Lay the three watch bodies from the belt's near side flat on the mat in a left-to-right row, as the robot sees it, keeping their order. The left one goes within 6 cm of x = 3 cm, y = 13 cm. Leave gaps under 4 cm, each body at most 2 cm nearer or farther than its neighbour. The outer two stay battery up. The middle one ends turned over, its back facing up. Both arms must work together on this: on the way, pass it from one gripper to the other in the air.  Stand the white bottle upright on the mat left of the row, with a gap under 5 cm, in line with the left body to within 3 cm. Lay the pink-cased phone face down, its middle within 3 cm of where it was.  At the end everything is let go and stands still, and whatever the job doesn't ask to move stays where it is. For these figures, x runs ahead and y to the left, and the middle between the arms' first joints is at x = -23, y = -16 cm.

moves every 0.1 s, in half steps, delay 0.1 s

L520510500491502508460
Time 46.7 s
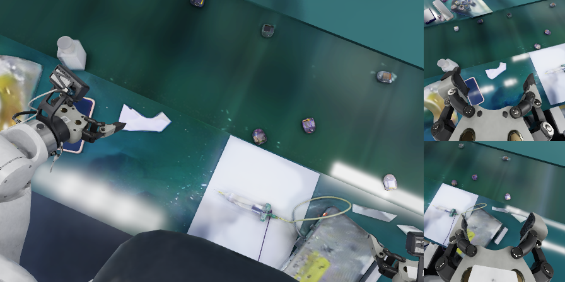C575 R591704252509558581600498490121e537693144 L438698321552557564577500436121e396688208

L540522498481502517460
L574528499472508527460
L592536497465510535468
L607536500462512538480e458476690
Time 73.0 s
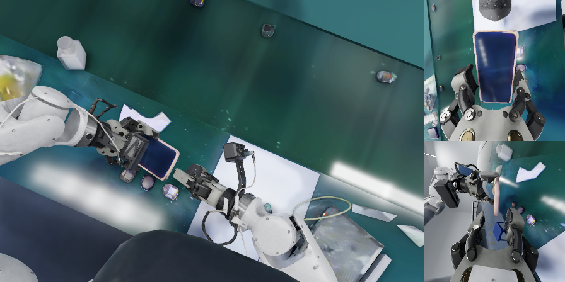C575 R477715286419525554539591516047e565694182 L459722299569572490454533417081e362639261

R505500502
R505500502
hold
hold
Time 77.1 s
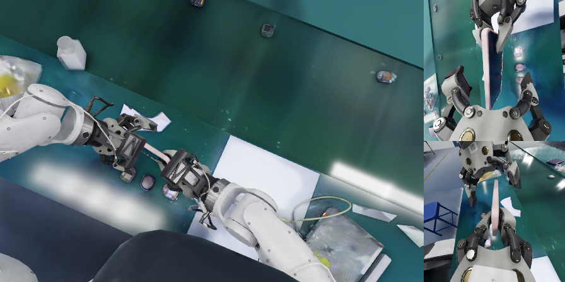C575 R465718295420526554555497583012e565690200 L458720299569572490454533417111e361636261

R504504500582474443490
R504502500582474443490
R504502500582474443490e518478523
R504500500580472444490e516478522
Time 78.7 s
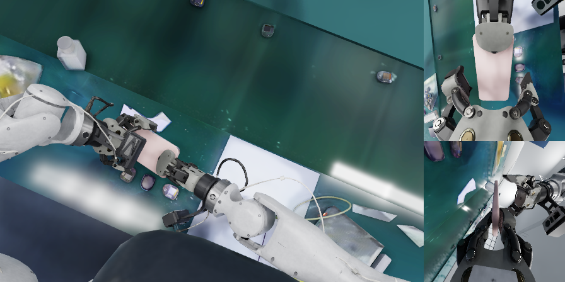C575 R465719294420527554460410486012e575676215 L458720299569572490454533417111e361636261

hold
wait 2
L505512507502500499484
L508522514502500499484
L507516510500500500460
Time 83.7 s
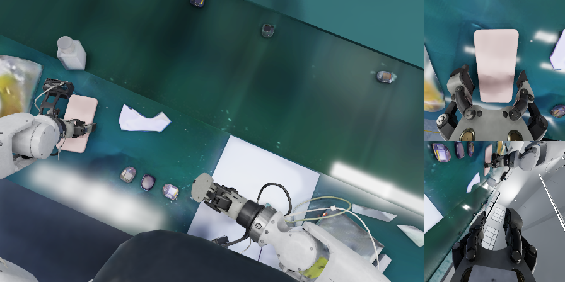C575 R487711280421527555460410486040e593666197 L401759328508591541598500481097e362646256

L500502496
L500504496
L498502496
L498502496
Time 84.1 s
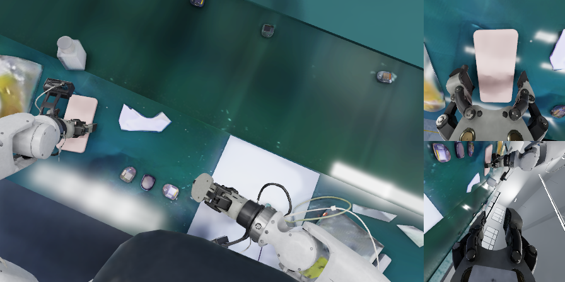C575 R487711280421527555460410486040e593666197 L402759328508591541598500481098e361645257

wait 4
L498478501
L499454503
L498430531502490499487
L499418555502482499487
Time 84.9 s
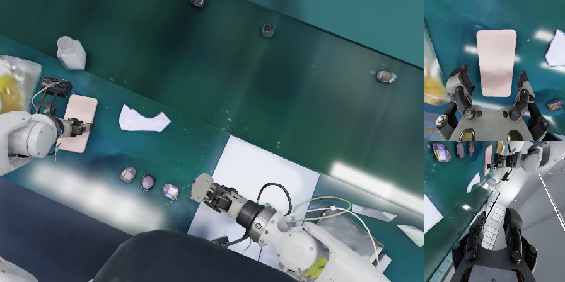C575 R487711280421527555460410486040e593666197 L401754328507591541599500483096e361641257

L501408578504478498492
L502404591504474498500
L501410598504472498500
L504418601505474496500
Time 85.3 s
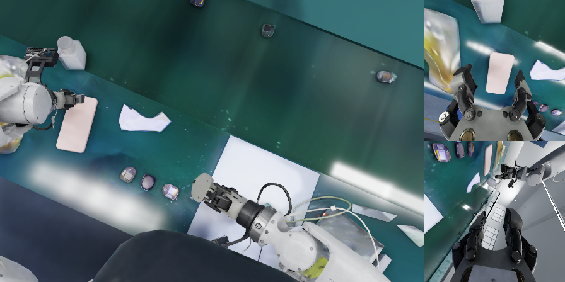C575 R487711280421527555460410486040e593666197 L399737342499591540600501500086e362639260

L504452605505478496500
L504482611504482498500
L506502585501488497500
L508504564503492497500
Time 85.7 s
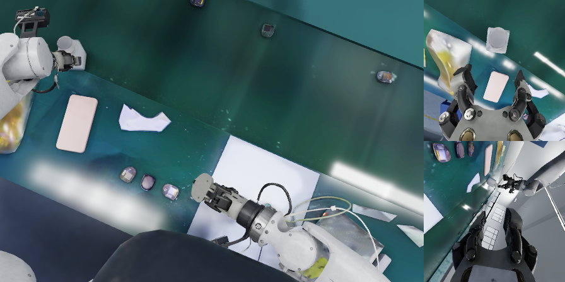C575 R487711280421527555460410486040e593666197 L399730361493591541599501514086e369649267

L502502534e526526515
L505502511e512516503
L503500503
hold
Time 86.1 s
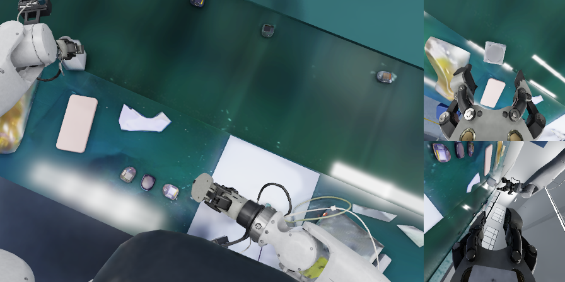C575 R487711280421527555460410486040e593666197 L399730367492591542599500517086e374653270

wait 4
L495520513500514500500
L491542525500528500500
L487562530498524501500
L490570533498516501500
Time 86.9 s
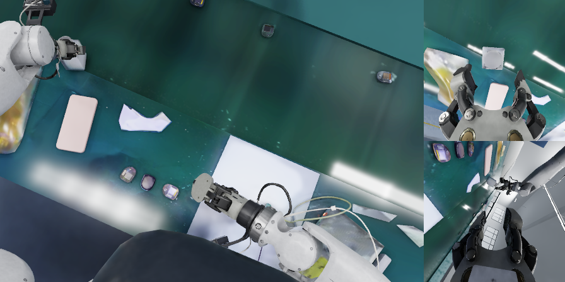C575 R487711280421527555460410486040e593666197 L399736371499591542600500504086e376656271

L495562528500506500500
L499552524
L499528513500500500460
L502508504498500501460
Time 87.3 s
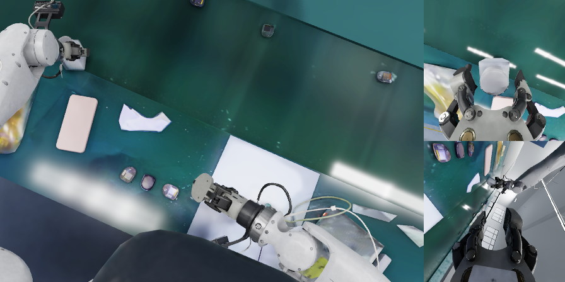C575 R487711280421527555460410486040e593666197 L398747376501591542600500499080e385661276

L499498503500500500460
L503498501500500500460
L501498502500500500460
L501498502500500500460
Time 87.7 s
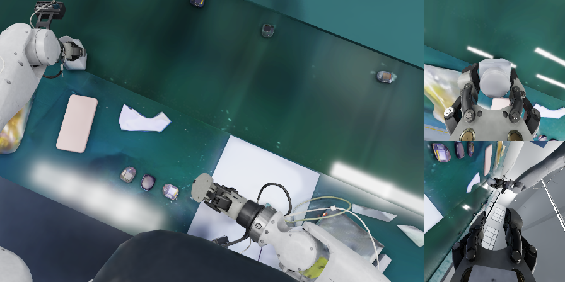C575 R487711280421527555460410486040e593666197 L398748376501591542600500499061e386661276

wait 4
L502474495
L503450488
L511426465502504499490
L519420442502506499490
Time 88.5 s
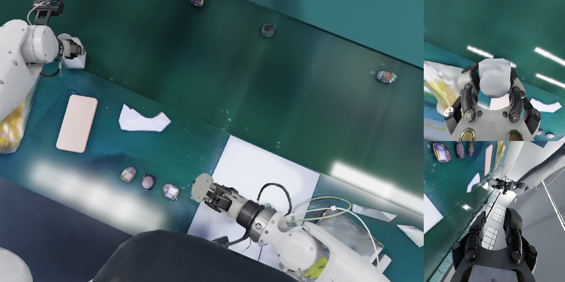C575 R487711280421527555460410486040e593666197 L399741374501591542600500499060e381658274

L530452409501514502490
L537486384501520502490
L542506369498522501490
L538506371497520503490
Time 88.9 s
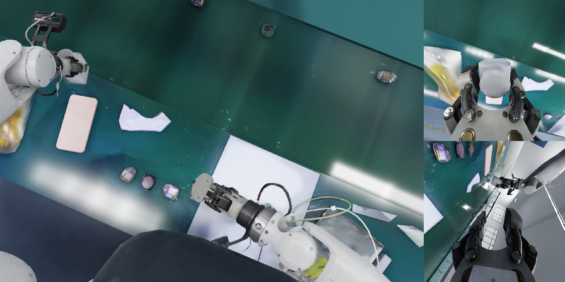C575 R487711280421527555460410486040e593666197 L406733355506590543599499489060e366647264

L539504372497520503490e465428469
L540502374498522501490e477420482
L539504372498522501490
L538506371497520503490
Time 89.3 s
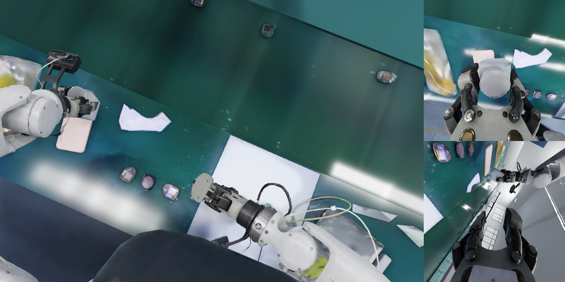C575 R487711280421527555460410486040e593666197 L415733331511590542597499476060e360632259

L538506371497520503490
L539506372496520502490
L530518398496516502490
L522528425498512501490
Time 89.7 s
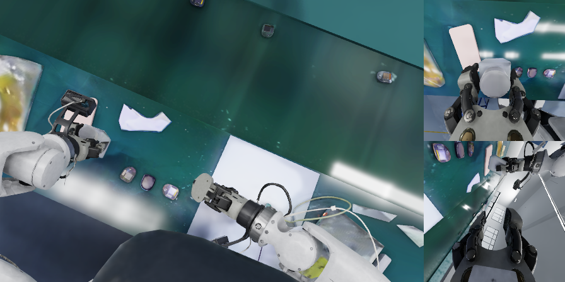C575 R487711280421527555460410486040e593666197 L423733307516590540593500463060e360621261

L511542460
L505554481
L498550494
L498542496
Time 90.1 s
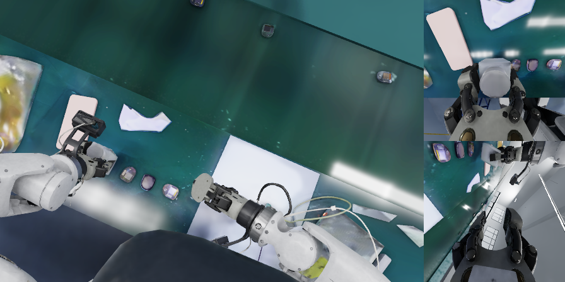C575 R487711280421527555460410486040e593666197 L425742300517591539591500459060e359629258

L501522497499500498516
L502508499499500498516
L499500503500500500513
hold
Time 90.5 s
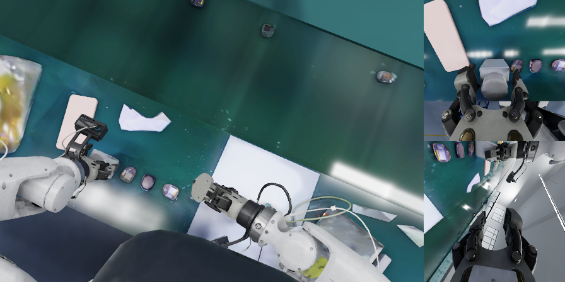C575 R487711280421527555460410486040e593666197 L425746299518591538591499459073e358635255

hold
hold
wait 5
L495478489
L491456480
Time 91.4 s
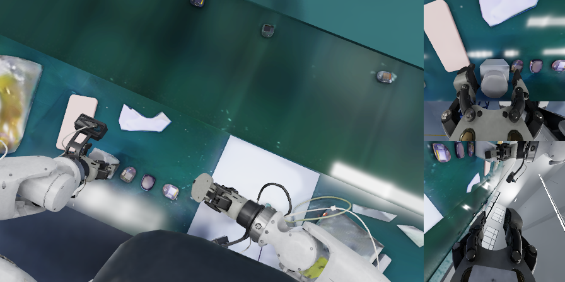C575 R487711280421527555460410486040e593666197 L425745299518591538591499459074e359632257

L487430469
L483416460
L483428461
L485442470
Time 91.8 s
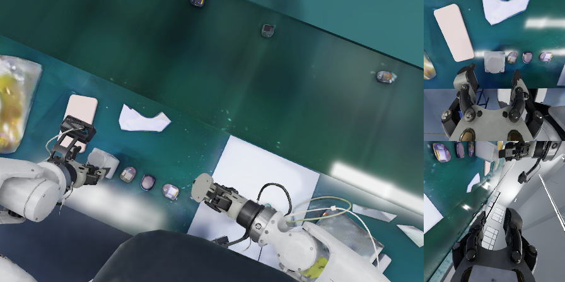C575 R487711280421527555460410486040e593666197 L423731293518590539592499460074e364611264

L491470484
L496492495
hold
hold
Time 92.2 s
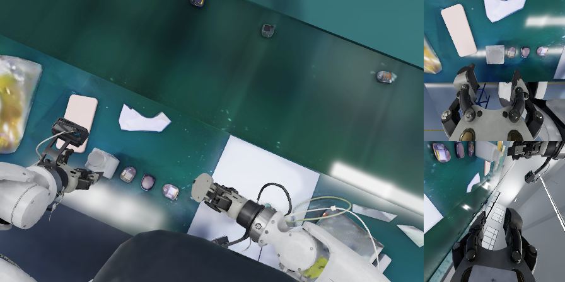C575 R487711280421527555460410486040e593666197 L421726291518591538591500459074e368601265

hold
hold
hold
hold
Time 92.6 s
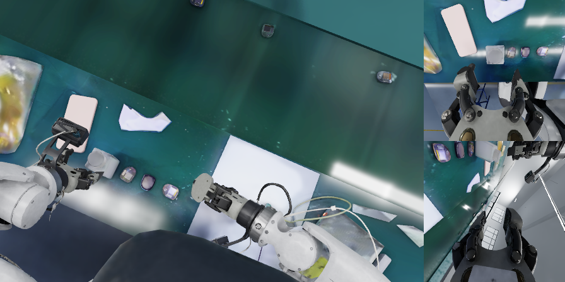C575 R487711280421527555460410486040e593666197 L421726291518591538591500459074e367601265

hold
hold
hold
hold
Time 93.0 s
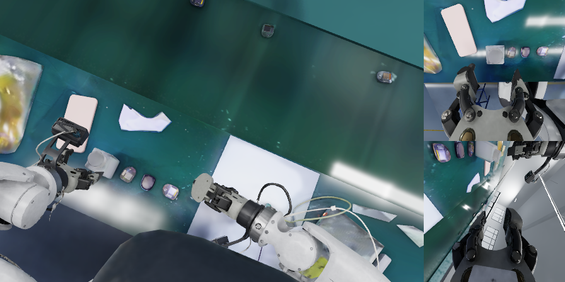C575 R487711280421527555460410486040e593666197 L421726291518591538591500459074e367601265

hold
hold
hold
hold
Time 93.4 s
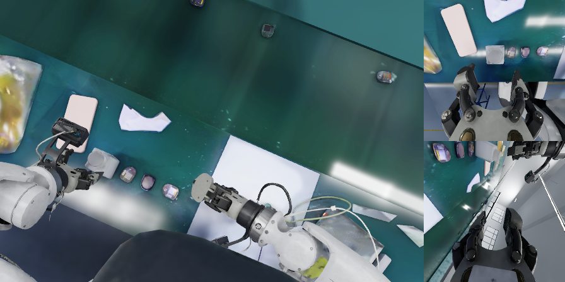C575 R487711280421527555460410486040e593666197 L421726291518591538591500459074e367601265

done
